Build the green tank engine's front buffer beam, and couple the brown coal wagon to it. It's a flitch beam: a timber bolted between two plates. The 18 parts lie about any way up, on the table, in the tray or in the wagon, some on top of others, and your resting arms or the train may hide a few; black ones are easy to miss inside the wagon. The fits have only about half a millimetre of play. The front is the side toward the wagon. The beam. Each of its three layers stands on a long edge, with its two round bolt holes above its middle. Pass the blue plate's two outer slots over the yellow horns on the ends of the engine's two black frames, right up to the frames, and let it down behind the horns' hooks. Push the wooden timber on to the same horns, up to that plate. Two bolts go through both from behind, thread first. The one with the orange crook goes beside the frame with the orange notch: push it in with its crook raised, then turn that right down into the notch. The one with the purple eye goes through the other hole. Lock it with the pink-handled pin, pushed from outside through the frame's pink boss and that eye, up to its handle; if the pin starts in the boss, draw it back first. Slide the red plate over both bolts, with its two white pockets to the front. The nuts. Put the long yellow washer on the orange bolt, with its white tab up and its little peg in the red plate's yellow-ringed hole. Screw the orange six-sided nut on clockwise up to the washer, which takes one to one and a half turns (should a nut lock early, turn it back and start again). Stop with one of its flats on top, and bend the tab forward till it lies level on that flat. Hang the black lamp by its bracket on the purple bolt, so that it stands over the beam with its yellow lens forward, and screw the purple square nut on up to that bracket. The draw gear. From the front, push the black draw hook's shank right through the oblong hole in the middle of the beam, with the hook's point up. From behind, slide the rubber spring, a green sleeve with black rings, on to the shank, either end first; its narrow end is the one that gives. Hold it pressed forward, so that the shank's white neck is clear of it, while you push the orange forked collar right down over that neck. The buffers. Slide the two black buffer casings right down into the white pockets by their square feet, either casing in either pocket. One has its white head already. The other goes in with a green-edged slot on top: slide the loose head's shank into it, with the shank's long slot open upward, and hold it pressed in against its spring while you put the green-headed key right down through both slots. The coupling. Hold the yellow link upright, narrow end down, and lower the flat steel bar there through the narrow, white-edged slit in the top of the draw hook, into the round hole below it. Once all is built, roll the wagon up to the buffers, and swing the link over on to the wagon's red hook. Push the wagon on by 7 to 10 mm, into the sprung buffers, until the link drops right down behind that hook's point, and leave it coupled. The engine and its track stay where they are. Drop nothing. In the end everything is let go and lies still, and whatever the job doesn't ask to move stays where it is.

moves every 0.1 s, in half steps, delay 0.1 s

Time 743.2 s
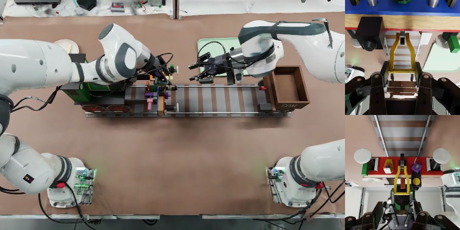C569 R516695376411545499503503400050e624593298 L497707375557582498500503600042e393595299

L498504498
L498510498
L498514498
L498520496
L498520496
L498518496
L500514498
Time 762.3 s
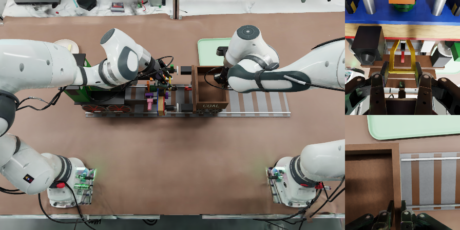C569 R561721374502600501600498501012e624592294 L497712374557582498500503600042e395596301

R482498500
R488498500
R490498500
R496498500
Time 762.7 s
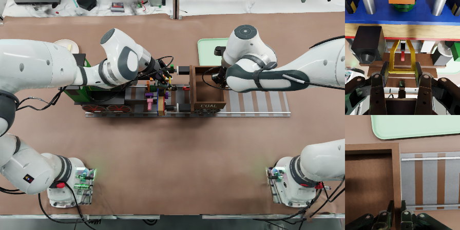C569 R558721374501600501600499501012e624593296 L497712374557582498500503600042e395596301

hold
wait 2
L504502500502502512490
L512504498502504524490
L520506498502502534490
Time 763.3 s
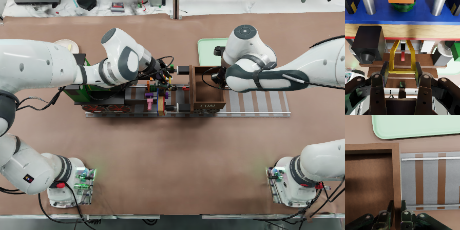C569 R558721374501600500600499501012e624593296 L497712374556583498500502600042e395596301

L524508500502500538490
L524510500500500538490
L524512500498500540490
L524512500498500540490
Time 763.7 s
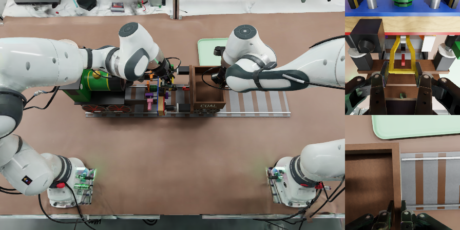C569 R558721374501600500600499501012e624593296 L500713374536593499501501600042e399598303

L524514498498500542490
L522514498498500538490
L520516498498500536490
L518516498498500532490
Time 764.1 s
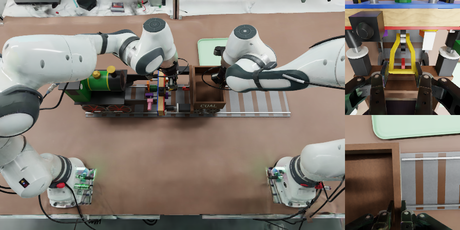C569 R558721374501600500600499501012e624593296 L503714374517599498501501600042e405602306

L516516498498500532490
L514516498500500528490
L514514496500500526490
L512514496500500524490
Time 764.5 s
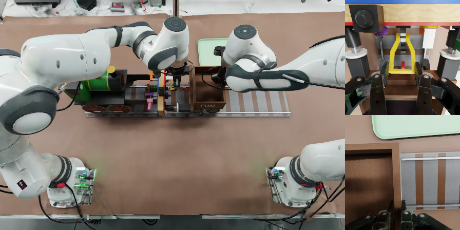C569 R558721374501600500600499501012e624593296 L505715374502600498500502600042e412607309

L512514496500500524490
L508512496498500518490
L506510496498500512490
L502508496500500506490
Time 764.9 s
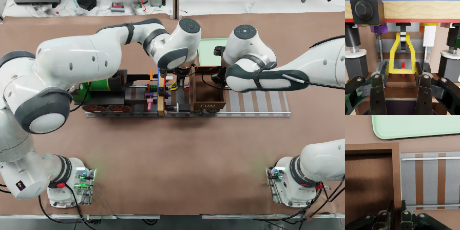C569 R558721374501600500600499501012e624593296 L507717374492600498500502600042e417611311

L498504496
L496502496
L494500496
L494500496
L494500496
L494500496
L494500496
L498504496
L502508498500502506490
L506510498
L508514498500500506490
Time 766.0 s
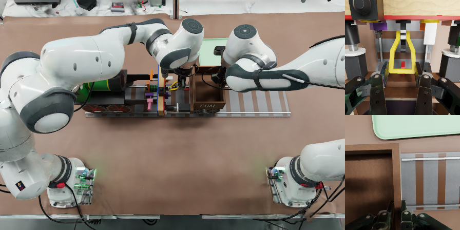C569 R558720374501600500600499501012e624593296 L508718374491600497500503600042e419612311

L510518498
L510518500
L508518500
L506518498
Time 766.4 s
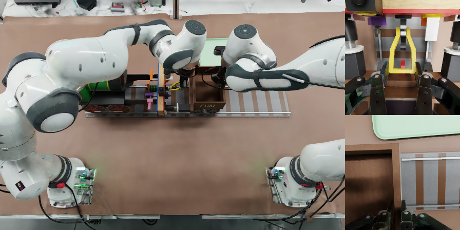C569 R558720374501600500600499501012e624593296 L509719374491600497499503600042e421614312

L504516498e522512486
L502516498e522510484
L502516498
L502516498
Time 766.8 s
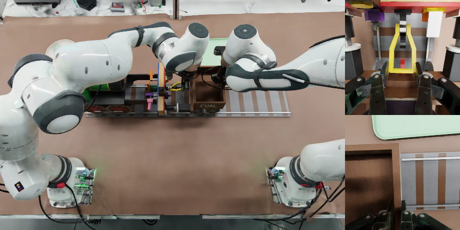C569 R558720374501600500600499501012e624593296 L511722374490599498499502600042e423616312

L502518498
L502518500
L502518498
L500512498
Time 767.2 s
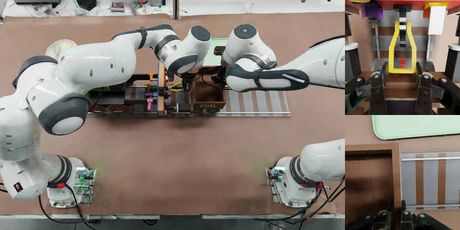C569 R558720374501600500600499501012e624593296 L512725374488599498500502600042e425618312

L498506498
L496500498
L496496498
L496496498
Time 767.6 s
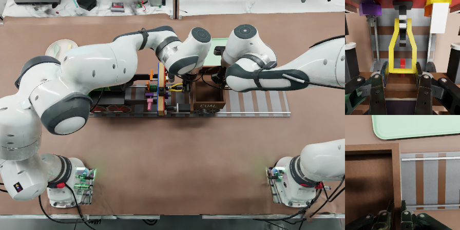C569 R558720374501600500600499501012e624593296 L513726374488599498500502600042e426619312

L496496498
L496496498
L496496498
L496496498498500500524
L496496498498500500524
L496496498498500500524
L498494498500500500517
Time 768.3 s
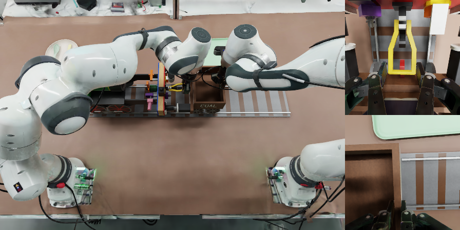C569 R558720374501600500600499501012e624593296 L512726374488599498500502600048e426619312

L506484490500502498505
L514476486
L514474486
L514474488
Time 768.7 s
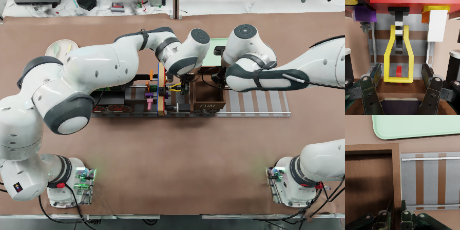C569 R558720374500600500600500501012e624593296 L510729375486599498499502600066e426620313

L512474488
L512474490
L512474488
L512474488
L512450488
L512426488
L510400488
L506382486
